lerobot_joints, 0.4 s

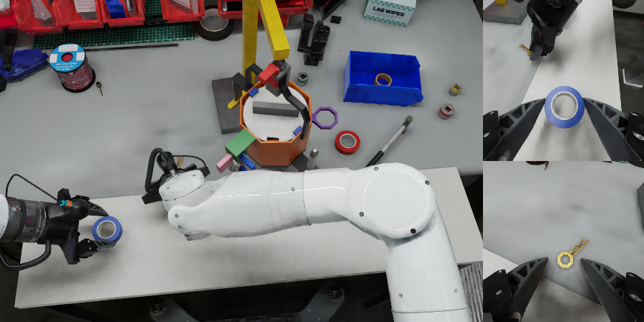R joints 10 -90 -19 -85 146 13 -57, 498 180 15, 55 22 -81, 37 -93 0, 51. L joints -23 -1 23 -95 -39 16 -79, 370 306 54, 14 -57 -81, -97 -25 0, 58. Camera 94 51 899, 44 -4 -90, -8 -100 0
{"right_j1.pos": 9.9, "right_j2.pos": -90.2, "right_j3.pos": -19.1, "right_j4.pos": -85.4, "right_j5.pos": 146.4, "right_j6.pos": 12.8, "right_j7.pos": -56.6, "right_grip.pos": 67, "left_j1.pos": -22.7, "left_j2.pos": -1.0, "left_j3.pos": 22.8, "left_j4.pos": -94.5, "left_j5.pos": -38.7, "left_j6.pos": 15.8, "left_j7.pos": -78.8, "left_grip.pos": 76}

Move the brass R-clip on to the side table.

{"right_j1.pos": 12.2, "right_j2.pos": -88.8, "right_j3.pos": -17.2, "right_j4.pos": -88.5, "right_j5.pos": 148.6, "right_j6.pos": 12.9, "right_j7.pos": -58.9, "right_grip.pos": 68, "left_j1.pos": -22.7, "left_j2.pos": -1.0, "left_j3.pos": 22.8, "left_j4.pos": -94.5, "left_j5.pos": -38.7, "left_j6.pos": 15.8, "left_j7.pos": -78.8, "left_grip.pos": 22}
